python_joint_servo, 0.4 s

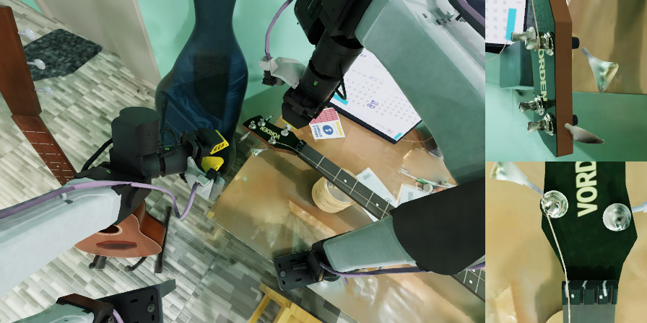R joints 4 95 94 -88 -1 -37, 292 -208 198, 2 2 -100, 65 -76 -1, 22. L joints -28 88 37 19 45 96, 274 -47 122, 20 -90 -38, -39 29 -87, 45. Camera 60 -3 564, 38 -18 -91, -21 -97 10
right.servo_j([0.064, 1.654, 1.649, -1.544, -0.026, -0.639])
right.gripper.move(0.022)
left.servo_j([-0.492, 1.538, 0.640, 0.327, 0.778, 1.667])
left.gripper.move(0.045)

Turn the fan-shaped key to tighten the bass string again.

right.gripper.move(0.023)
left.servo_j([-0.479, 1.513, 0.628, 0.303, 0.771, 1.649])
left.gripper.move(0.044)
